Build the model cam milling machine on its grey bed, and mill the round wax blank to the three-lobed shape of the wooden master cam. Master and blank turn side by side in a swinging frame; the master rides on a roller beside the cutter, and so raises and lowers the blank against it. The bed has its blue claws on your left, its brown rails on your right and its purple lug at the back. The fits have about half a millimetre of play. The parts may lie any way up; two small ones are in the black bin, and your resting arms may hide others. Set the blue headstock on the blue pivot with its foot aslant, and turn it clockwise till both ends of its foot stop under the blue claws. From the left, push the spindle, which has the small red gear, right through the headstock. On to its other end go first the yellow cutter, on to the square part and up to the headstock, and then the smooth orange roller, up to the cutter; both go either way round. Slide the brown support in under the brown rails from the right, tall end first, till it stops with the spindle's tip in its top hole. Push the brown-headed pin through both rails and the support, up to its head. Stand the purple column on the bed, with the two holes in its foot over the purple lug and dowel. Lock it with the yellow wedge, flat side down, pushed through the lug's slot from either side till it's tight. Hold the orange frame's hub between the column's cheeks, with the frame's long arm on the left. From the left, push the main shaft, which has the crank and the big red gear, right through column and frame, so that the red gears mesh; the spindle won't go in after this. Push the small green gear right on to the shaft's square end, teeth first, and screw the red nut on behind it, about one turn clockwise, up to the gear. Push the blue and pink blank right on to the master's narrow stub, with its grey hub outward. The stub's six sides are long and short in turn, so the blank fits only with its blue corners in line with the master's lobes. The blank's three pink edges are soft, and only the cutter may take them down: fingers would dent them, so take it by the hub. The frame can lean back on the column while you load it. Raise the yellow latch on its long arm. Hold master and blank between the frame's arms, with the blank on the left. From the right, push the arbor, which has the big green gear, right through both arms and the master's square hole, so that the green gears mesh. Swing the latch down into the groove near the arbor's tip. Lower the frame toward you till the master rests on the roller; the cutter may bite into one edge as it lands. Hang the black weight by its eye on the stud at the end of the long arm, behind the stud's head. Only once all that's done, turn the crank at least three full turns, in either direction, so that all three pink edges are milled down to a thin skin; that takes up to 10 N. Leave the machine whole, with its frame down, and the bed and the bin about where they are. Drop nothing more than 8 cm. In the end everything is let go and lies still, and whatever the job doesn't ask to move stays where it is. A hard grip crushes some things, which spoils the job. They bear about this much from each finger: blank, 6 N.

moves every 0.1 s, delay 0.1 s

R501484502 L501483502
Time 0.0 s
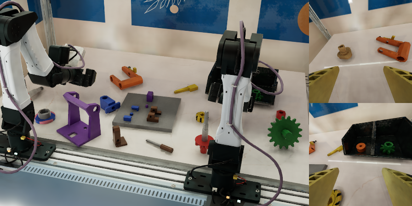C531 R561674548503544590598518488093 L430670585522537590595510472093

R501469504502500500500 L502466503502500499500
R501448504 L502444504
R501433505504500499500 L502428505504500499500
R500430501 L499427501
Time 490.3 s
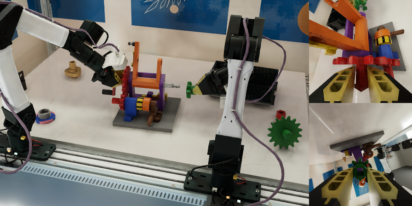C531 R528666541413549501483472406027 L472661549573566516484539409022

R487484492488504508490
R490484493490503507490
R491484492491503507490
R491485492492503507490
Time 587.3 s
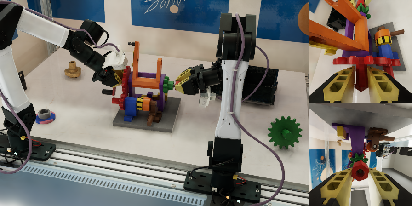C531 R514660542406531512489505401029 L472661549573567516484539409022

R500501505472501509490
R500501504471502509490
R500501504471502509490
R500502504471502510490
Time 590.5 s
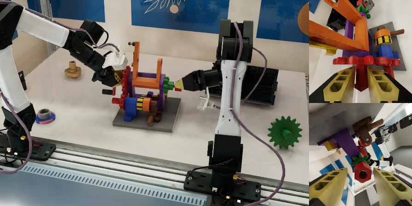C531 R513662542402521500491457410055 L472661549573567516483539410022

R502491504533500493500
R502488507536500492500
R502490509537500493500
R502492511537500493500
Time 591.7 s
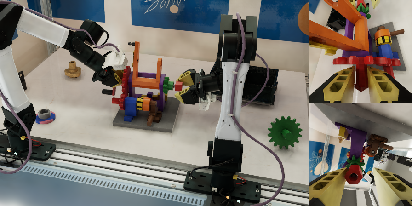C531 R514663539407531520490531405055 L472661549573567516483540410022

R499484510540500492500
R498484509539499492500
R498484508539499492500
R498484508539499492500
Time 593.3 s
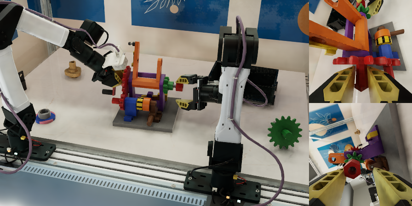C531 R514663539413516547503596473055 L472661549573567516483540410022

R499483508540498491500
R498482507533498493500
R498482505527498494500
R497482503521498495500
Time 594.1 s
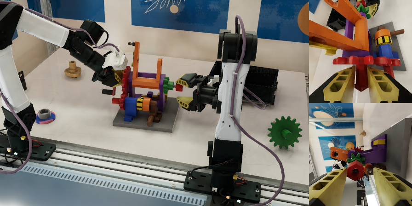C531 R515662540414509550508600496055 L472661549573567516483540410022

R498487502513498497500
R498490501510498498500
R498491500507498499500
R498493500505498499500
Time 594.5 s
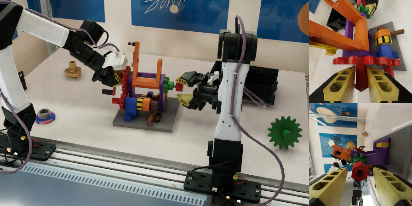C531 R515660541414506550510599505055 L472661549573567516483540410022

R498495500503499500500
R498497500
R499498501
hold
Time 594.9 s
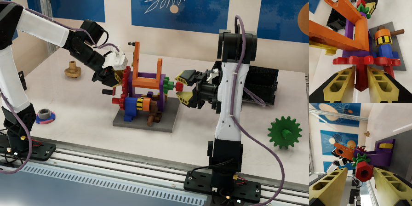C531 R514659540413505549511599509055 L472661549573567516483540410022

hold
hold
R500500500500499500460
R500500500503497499460
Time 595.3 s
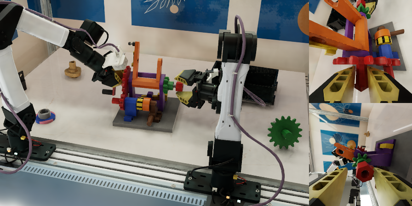C531 R514659541413505550511599508038 L472661549573566516483539410022

R499498499504496498463
R499493499506496498471
R499493499506497498471
R499493499505497499471
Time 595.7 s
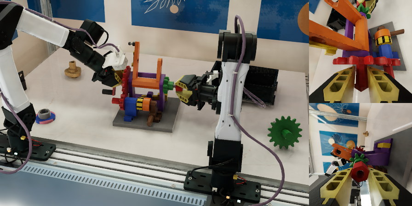C531 R514660541413506549511599507030 L472661549573566516483540410022

R499493499505497499490
R499493499505497499490
R499493499505497499490
R499493499505497499490
R499493499505498499490
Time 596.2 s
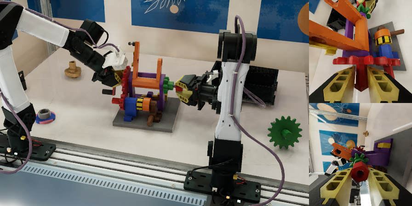C531 R514660540413506548511599508030 L472661549573566516483540410022

R499493499504498499490
R500493500496498501490
R500493501488499503490
R500493501481499504490
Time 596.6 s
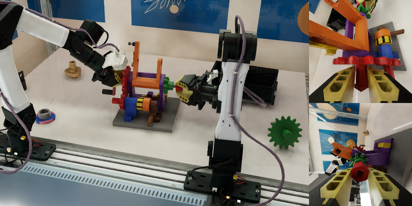C531 R514660540412506547511599506030 L472661549573566516483540410022

R500493502476501505490
R500493502474501506490
R500493503473501506490
R500493503472502506490
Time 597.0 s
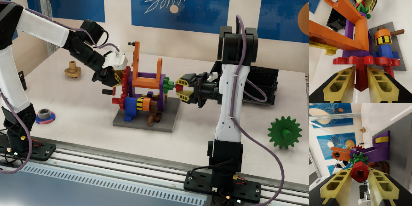C531 R514660541410513542505598482030 L472661549573566516483539410022

R500493503471502506490
R500493503471502505490
R500494504470502505490
R500494504470503505490
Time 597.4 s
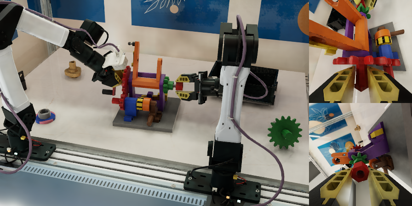C531 R514660541409517538500592460030 L472661549573566516484539409022

R500494505471503504490
R500495505471503504490
R500495505471502503490
R500496506471501504490
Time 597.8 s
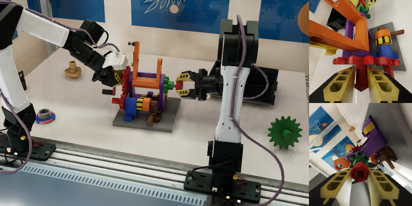C531 R514660541408523532495574433030 L472661549573566516484539409022

R501496506472501505490
R501496506473501505490
R501496506473501505490
R501497507473501505490
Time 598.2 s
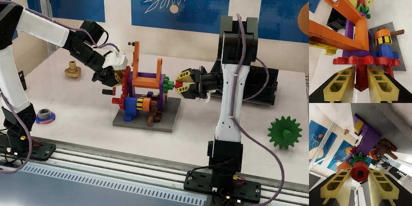C531 R514660541407527525492552415030 L472661549573566516484539409022

R501497507473501506490
R501498507473501506490
R501498507473501506490
R501499507473501506490
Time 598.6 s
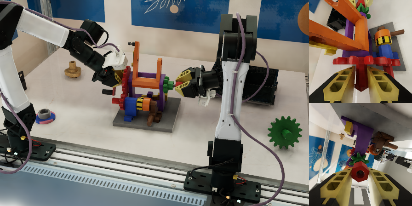C531 R514660542405528517490526404030 L472661549573566516484539409022

R501499507473501506490
R501499507473501506490
R501500507473501507490
R501500507473501507490
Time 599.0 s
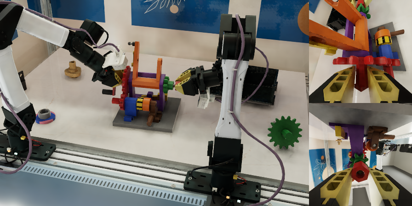C531 R514660542404527509490498401030 L472661549573566516484539409022

R501501507474501507490
R501501507474501507490
R501502507474502507490
R501502506482502506490
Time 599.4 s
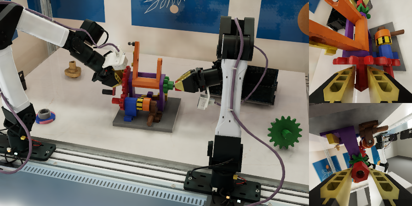C531 R513660542403525501491471405030 L472661549573566516484539409022

R501501506489503505490
R501501506493503505490
R502502506494503504490
R502502507495503504490
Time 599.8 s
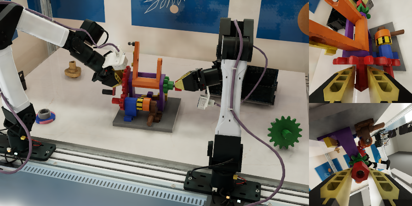C531 R513660542403524500492467406029 L472661549573566516484539409022

R502502507495503504490
R501502507495503504490
R501502507495503504490
R501502507495504504490
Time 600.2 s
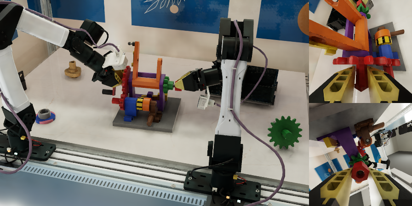C531 R513660542403524500492466406029 L472661549573566516484539409022

R502502507495504504490
R502502506495504504527
R501502506495503504527
R501502505495503504523
R501506494487501502500
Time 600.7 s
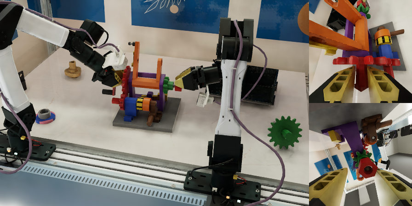C531 R514658546402521504491475404055 L472661549573567516483539410022

R500509491485501502500
R499508490486500501500
R500508490489499500500
R500507491491499499500
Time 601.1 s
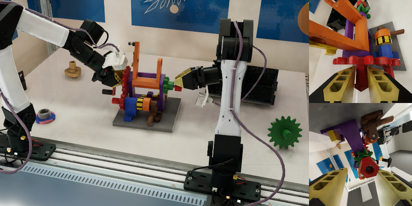C531 R513659546402519504490468406055 L472661549573567516483540410022

R500505491493498498500
R500502493496498498500
R500500494497498498500
R500500495498499498500
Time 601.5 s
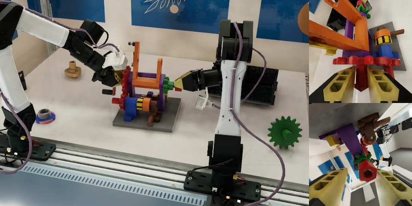C531 R513660545402519503490464407055 L472661549573566515483540410022

R500500497
R501499498
R501497500
R501497501
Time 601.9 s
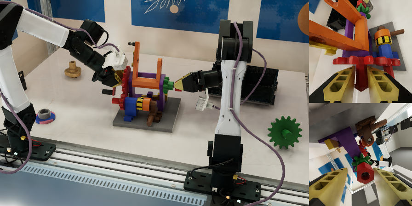C531 R513661543402520501491462408055 L472661549573566515483540410022

R500496501
R500496501
R500496501
R500496501
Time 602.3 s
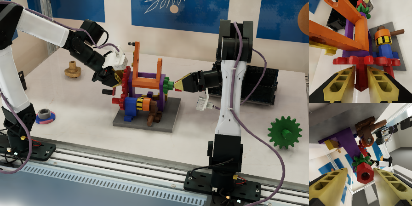C531 R513661543402520501491461408055 L472661549573566515483540410022

R500496501
R500496501
R500497501
R500497501
hold
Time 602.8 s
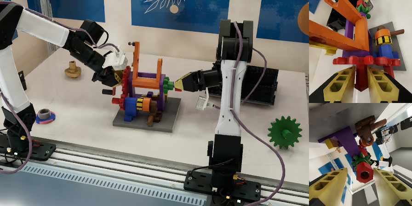C531 R513661543402520502491462408055 L472661549573566515483540410022

hold
hold
hold
R500500500508500499500
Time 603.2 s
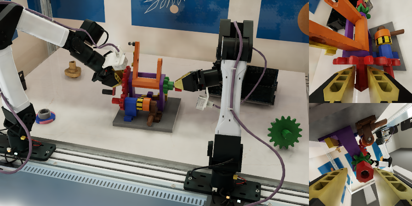C531 R513661544402521502491463408055 L472661549573566515483540410022

R500500500516500497500
R500498500522500495500
R501498503527500494500
R501499505528500493500
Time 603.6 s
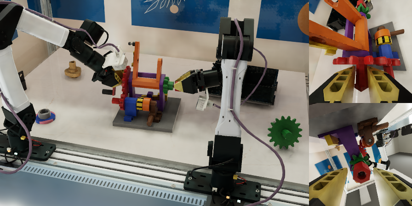C531 R513660542403522505490475404055 L472661549573566515483540410022

R501502506528500493500
R501504506529500493500
R501504507530500493500
R501503508530499493500
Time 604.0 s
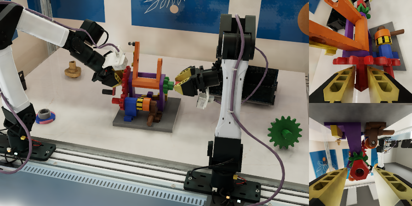C531 R513659541404525511489501401055 L472661549573566515483540410022

R502502509531500492500
R501501509532500492500
R501501508533500492500
R501499511533500492500
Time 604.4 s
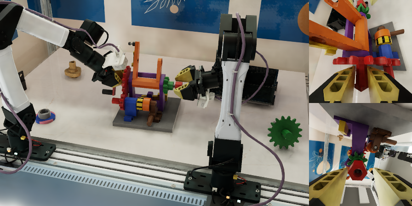C531 R513659540406527519489530405055 L472661549573566515483540410022

R501499512533500492500
R501498511533500492500
R501498511534500492500
R502497512535500492500
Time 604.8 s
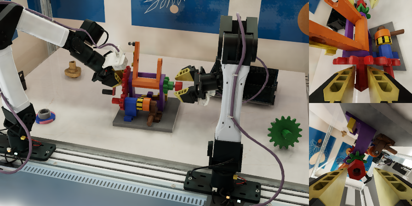C531 R513660539407527525491550414055 L472661549573566515483540410022

R502496512536500491500
R502494512536500491500
R501493512537500491500
R501493512538500491500
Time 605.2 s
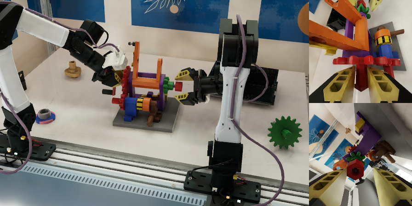C531 R513660539409524533494572430055 L472661549573566515483540410022

R501493512539500490500
R500493511540501489500
R499493510541501489500
R499491511534501491500
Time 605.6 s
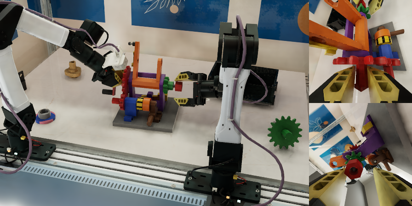C531 R513662538410520539498587451055 L472661549573566515483540410022

R498492510534500491500
R497493509535501490500
R497495508537501490500
R499495510537501490500
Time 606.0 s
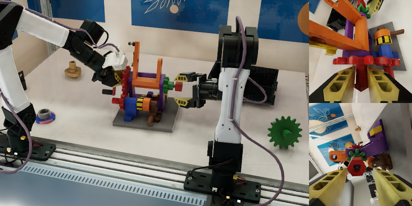C531 R513661537411516543502595470055 L472661549573566515483540410022

R502493513538501491500
R503492514538501491500
R503492512531501493500
R502492509523501494500
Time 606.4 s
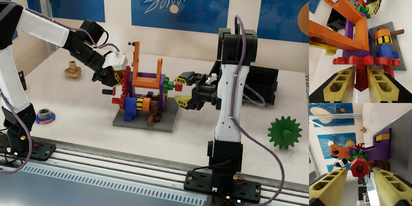C531 R513660539412509546507600494055 L472661549573566515483540410022

R501494507517500495500
R500497505513500496500
R500499505511500497500
R500499505510500497500
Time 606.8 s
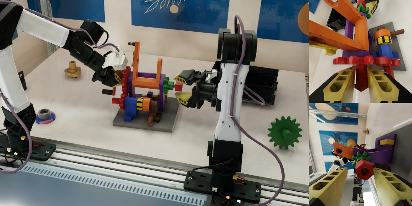C531 R513659540412506546510599505055 L472661549573566515483540410022

R500499504508501497500
R501497504507501498500
R501497504505501499500
R501499503
